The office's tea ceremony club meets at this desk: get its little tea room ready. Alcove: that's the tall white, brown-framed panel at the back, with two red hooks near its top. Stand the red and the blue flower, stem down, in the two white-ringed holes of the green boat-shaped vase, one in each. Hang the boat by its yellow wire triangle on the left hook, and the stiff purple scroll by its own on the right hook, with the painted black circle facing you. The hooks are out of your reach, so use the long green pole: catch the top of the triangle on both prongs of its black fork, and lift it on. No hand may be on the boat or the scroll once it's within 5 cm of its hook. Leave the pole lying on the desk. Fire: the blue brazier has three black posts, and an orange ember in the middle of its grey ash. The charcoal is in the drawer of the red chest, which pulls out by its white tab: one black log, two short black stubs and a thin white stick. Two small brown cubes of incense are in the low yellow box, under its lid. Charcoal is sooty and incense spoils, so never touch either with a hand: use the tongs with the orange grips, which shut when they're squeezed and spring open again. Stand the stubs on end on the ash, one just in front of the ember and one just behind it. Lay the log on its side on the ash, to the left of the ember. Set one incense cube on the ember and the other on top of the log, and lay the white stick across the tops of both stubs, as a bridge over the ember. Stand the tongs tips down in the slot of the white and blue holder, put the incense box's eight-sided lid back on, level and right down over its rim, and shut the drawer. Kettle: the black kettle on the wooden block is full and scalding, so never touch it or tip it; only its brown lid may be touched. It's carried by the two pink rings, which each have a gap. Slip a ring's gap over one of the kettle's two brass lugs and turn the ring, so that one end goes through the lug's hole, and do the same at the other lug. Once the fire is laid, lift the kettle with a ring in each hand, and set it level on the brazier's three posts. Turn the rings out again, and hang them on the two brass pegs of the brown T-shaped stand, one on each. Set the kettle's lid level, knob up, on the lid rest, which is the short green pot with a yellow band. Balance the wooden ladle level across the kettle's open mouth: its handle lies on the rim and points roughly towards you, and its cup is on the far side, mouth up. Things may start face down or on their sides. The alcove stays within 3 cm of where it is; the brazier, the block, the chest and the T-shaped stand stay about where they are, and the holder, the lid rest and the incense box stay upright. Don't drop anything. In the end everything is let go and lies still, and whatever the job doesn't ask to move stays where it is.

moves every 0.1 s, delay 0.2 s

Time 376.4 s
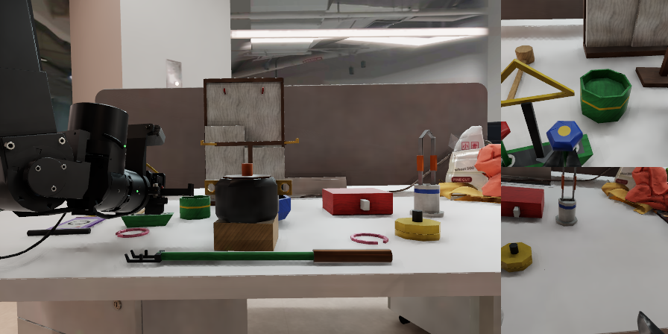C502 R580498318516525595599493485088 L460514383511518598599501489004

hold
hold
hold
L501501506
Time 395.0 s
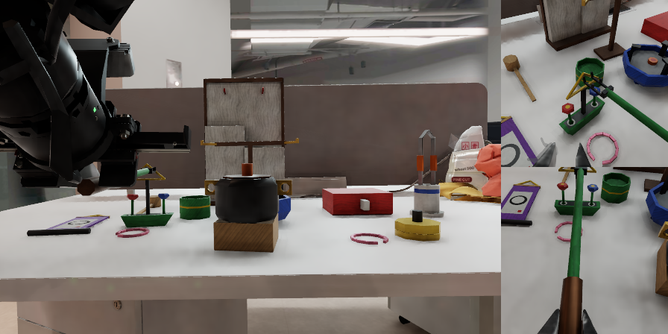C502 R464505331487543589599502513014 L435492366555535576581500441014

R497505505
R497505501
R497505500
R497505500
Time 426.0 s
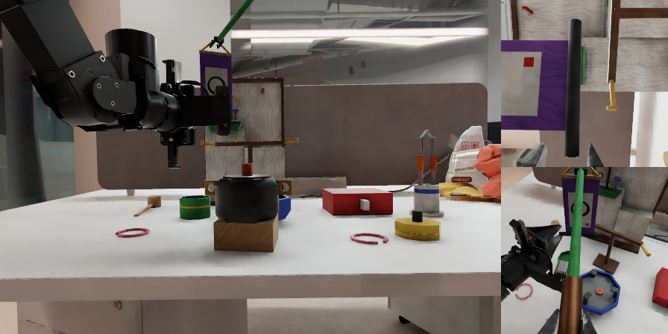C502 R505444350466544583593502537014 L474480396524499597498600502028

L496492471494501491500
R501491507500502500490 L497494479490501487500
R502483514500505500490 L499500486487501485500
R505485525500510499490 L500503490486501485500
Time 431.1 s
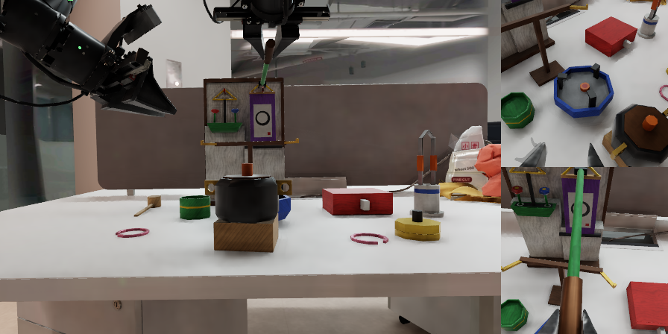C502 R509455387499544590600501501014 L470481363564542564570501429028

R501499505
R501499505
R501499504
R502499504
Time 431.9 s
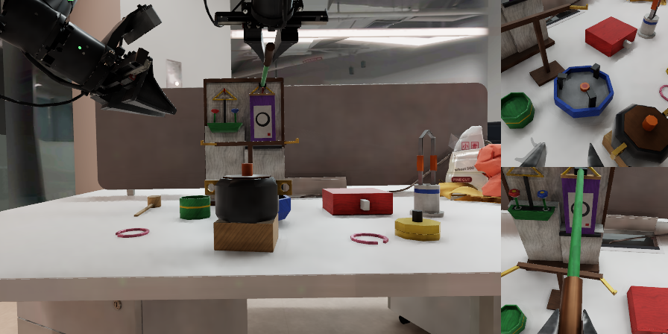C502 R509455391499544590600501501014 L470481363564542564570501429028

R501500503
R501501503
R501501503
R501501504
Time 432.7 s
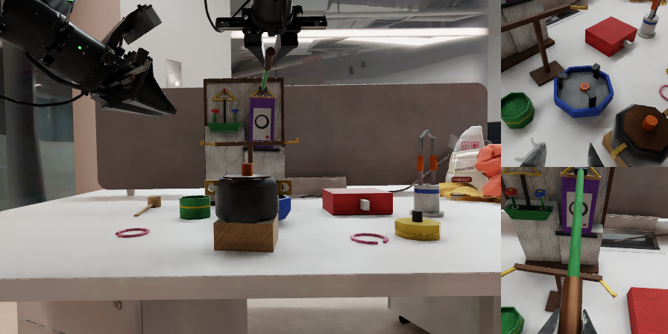C502 R509457392499545589600501501014 L470481363564542564570501429028

R501501503
R500503502
R500506500
R501506499
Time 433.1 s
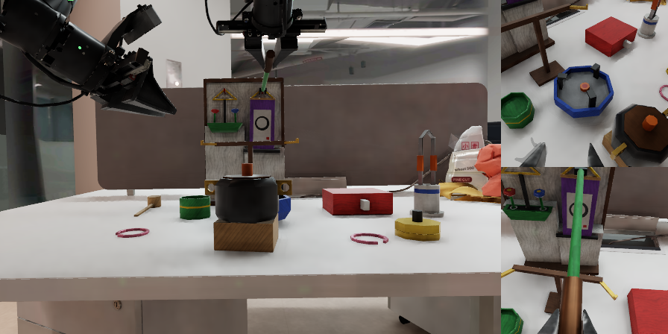C502 R509458393499545590600501501014 L470481363564542564570501429028

R501502499
R501497499
R501497499
R501497499
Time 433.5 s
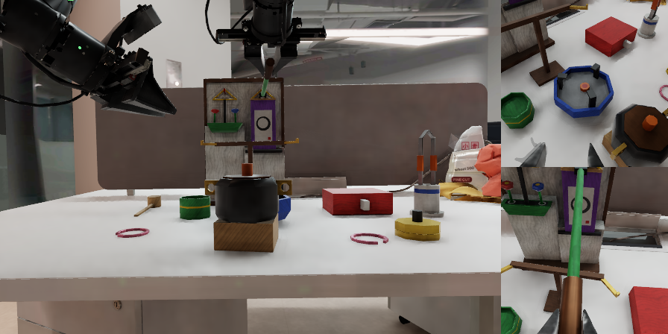C502 R509461394499544590600501501014 L470481363564542564570501429028

R501497499
R501497499
R501497499
R501498500
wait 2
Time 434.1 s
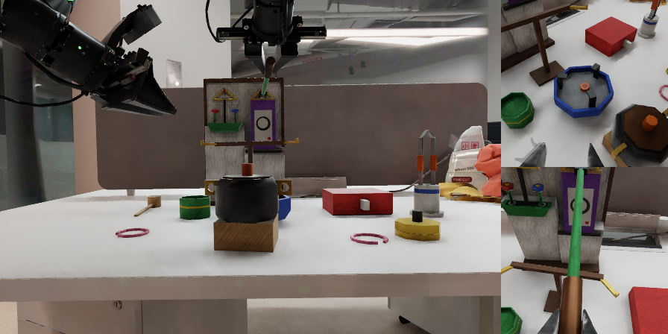C502 R509460393499544590600501501014 L470481363564542564570501429028

hold
R500500499
R500500498
R500500497
R500499497
R499499496
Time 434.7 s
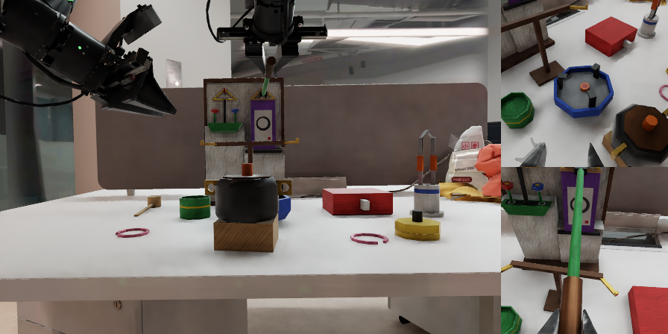C502 R509460393499544590600501501014 L470481363564542564570501429028

R500500497
R500500497
R500500497
R500499497
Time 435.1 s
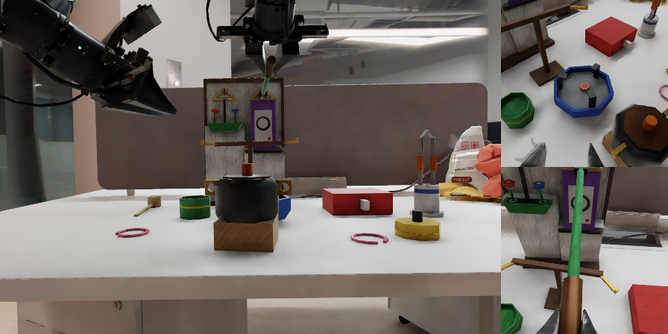C502 R509460392499544590600501501014 L470481363564542564570501429028

R500499497
R500500497
R500500496
R500500495
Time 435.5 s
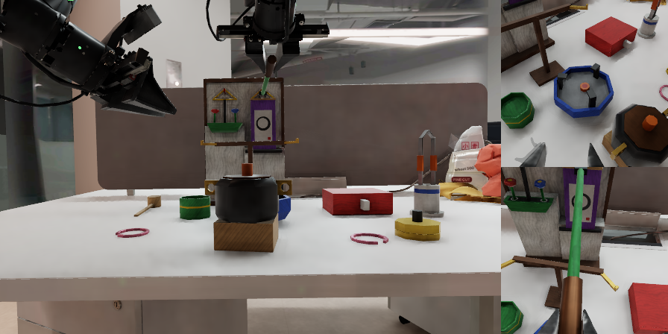C502 R509460391498544590600501502014 L470481363564542564570501429028

R501500494
R501499496
hold
hold
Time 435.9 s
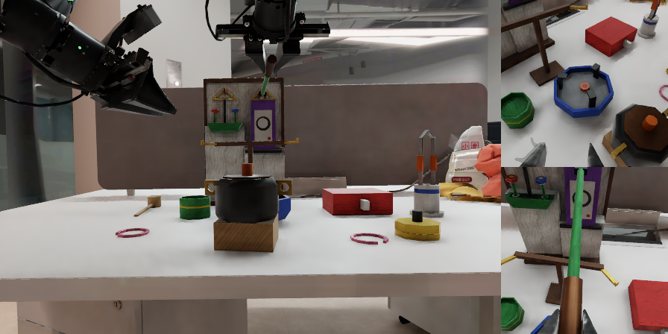C502 R509461389498544590600501502014 L470481363564542564570501429028

hold
hold
hold
hold
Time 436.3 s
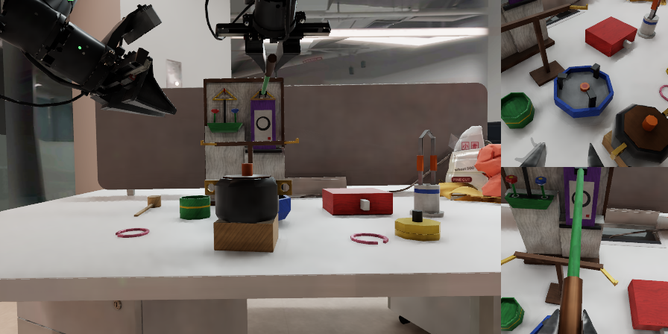C502 R509460389499544590600501501014 L470481363564542564570501429028

R500500490
R500500480
R503495471498498499490
R507491467497496498490
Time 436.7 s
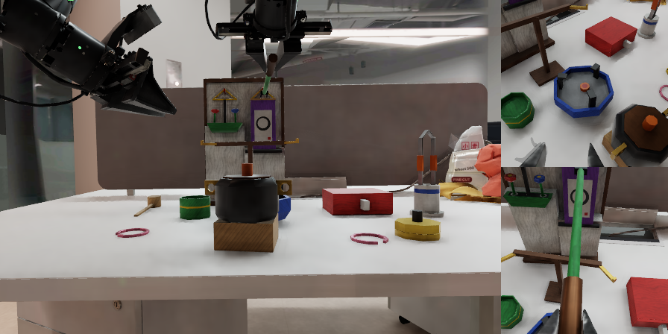C502 R509461386499544590600501501014 L470481363564542564570501429028

R508493473497497497490
R508493474495494495490
R511493471493491493490
R515489469492489492490
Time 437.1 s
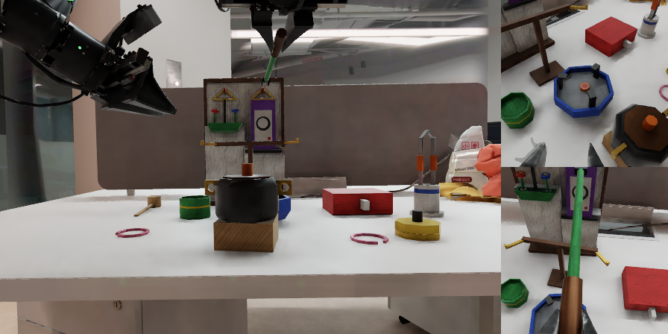C502 R512456375497545589600500504014 L470481363564542564570501429028

R515490468492487492490
R515496467490485491490
R511500475492488492490
R510503474491486492490
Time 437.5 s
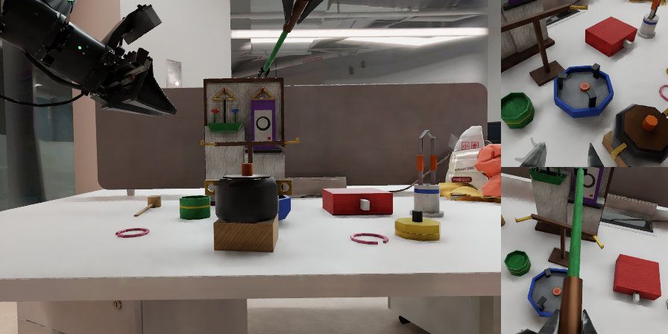C502 R517449363489552584598493518014 L470481363564542564570501429028

R512503470490484491490
R513504467490481492490
R512506468490480492490
R510511469490479493490
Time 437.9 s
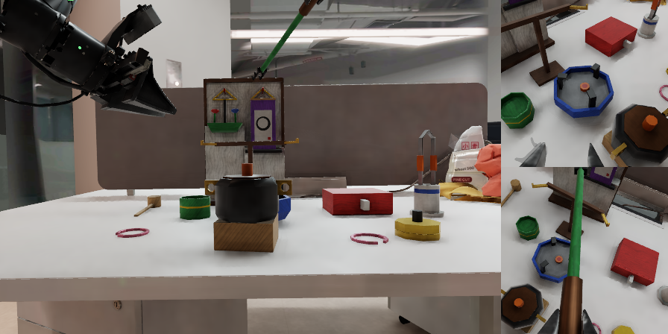C502 R522447353480562576593487535014 L470481363564542564570501429028

R509515470489478494490
R508518472490478496490
R506522473491477497490
R504525475492477499490
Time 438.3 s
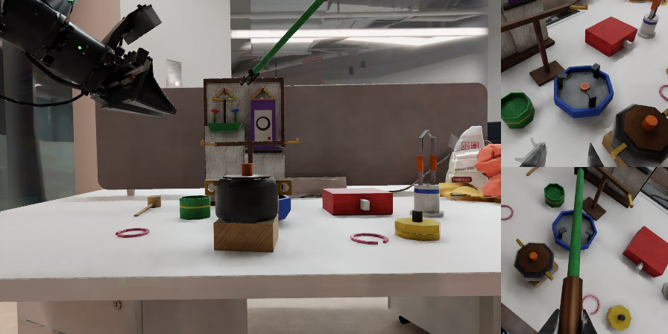C502 R527449342467570563581486557014 L470481363564542564570501429028

R503527477493477500490
R501531480493477502490
R499533481494476504490
R497536484495477507490
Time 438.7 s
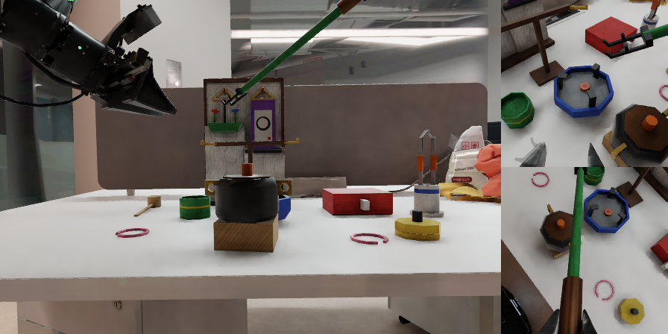C502 R530457334454575547564491576014 L470481363564542564570501429028

R495536488497478509490
R495525492498484507490
R493525495499486508490
R493531496499486509490
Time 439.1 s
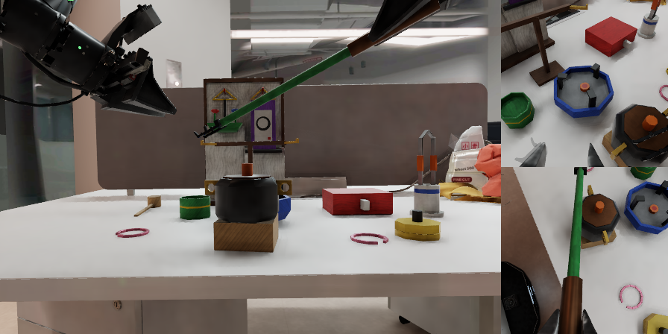C502 R531471329440574530544499590014 L470481363564542564570501429028

R494533496498486509490
R493532498499487510490
R491533499500487512490
R491536500500488512490
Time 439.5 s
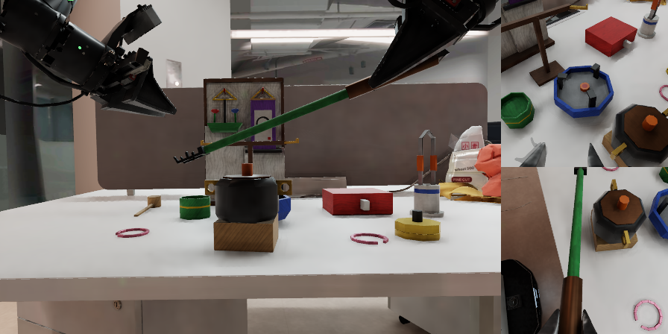C502 R530483329431570521531502595014 L470481363564542564570501429028

R493521499500492509490
R492519501501493509490
R490526502500492511490
R491536502499492511490
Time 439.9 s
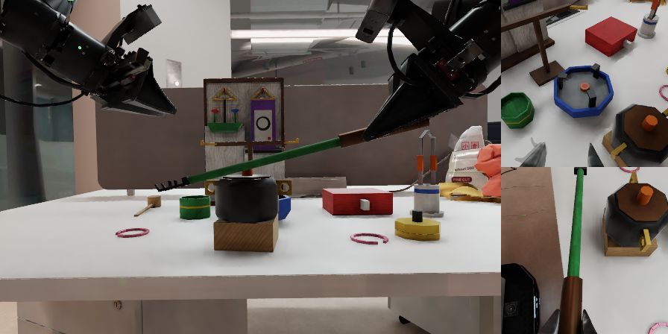C502 R528494330424563514520502598014 L470481363564542564570501429028

R493521500500494509490
R492518502501495509490
R490524505500494510490
R491532504499494510490
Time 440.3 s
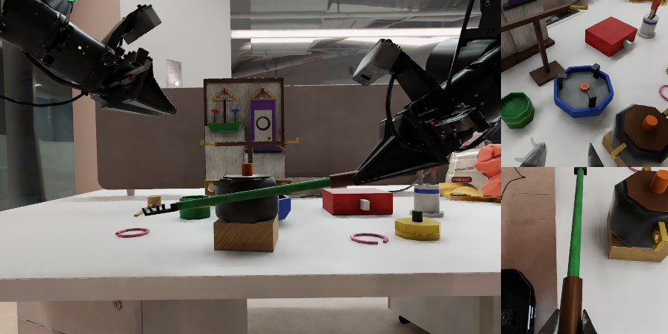C502 R526505332418557510514501599014 L470481363564542564570501429028

R493520501499495508490
R494515500499496508490
R493515500499496508490
R494516499499497507490
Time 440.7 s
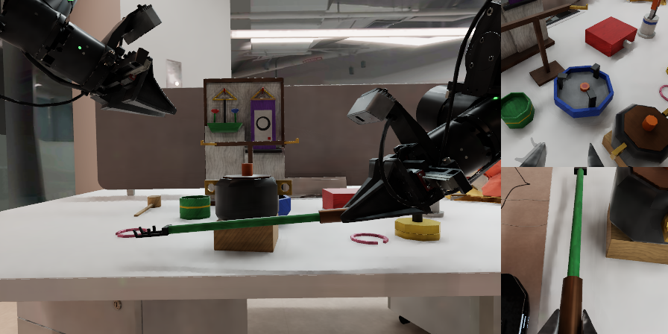C502 R524516335414551507509500600014 L470481363564542564570501429028

R495513498499497506490
R496510497498497506490
R496506496497497505490
R497504495497498505490
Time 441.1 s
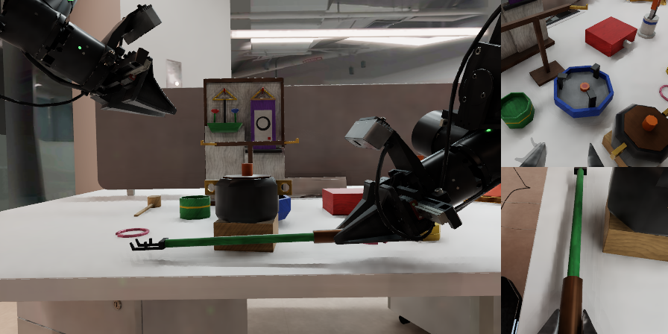C502 R523522337413548507507499600014 L470481363564542564570501429028

R497504494497498505490
R498506493497498504490
R498507492496498504490
R498507493496499504490
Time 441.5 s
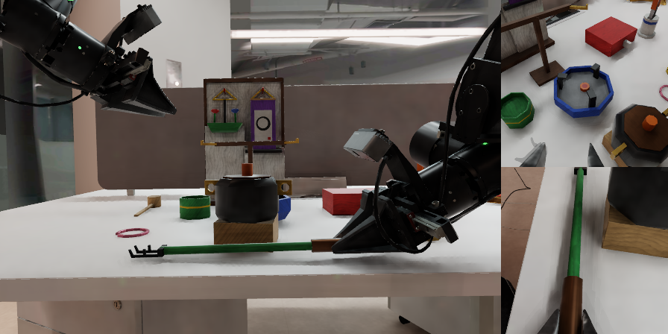C502 R523525338412547506506498600014 L470481363564542564570501429028

R498505493496499504490
R499503493496499503490
R500502493496499502490
R500502492496499502490
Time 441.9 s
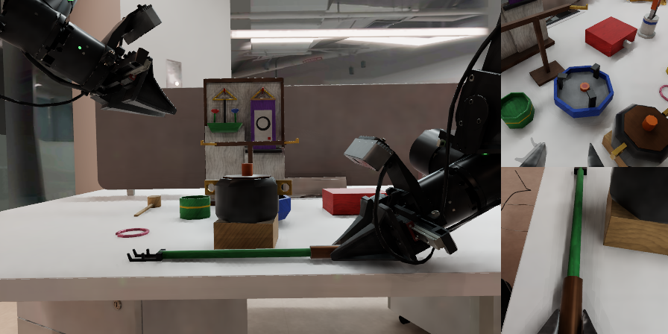C502 R522526338411546506506498600014 L470481363564542564570501429028

R499502492496499502490
R499502492496499502490
R500501494496499502490
R500500496
R500500498
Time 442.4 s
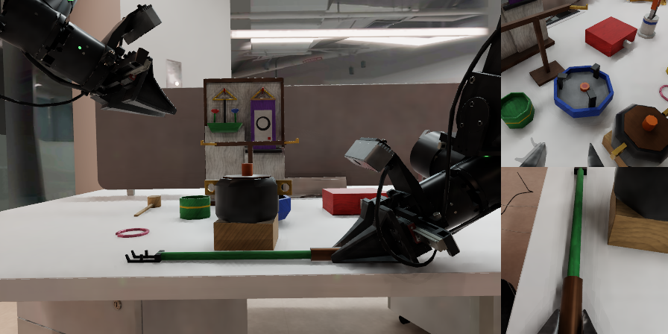C502 R522527337411545505505500600014 L470481363564542564570501429028

hold
R500500500500500500521
R500500500500500500521
R500500500500500500516
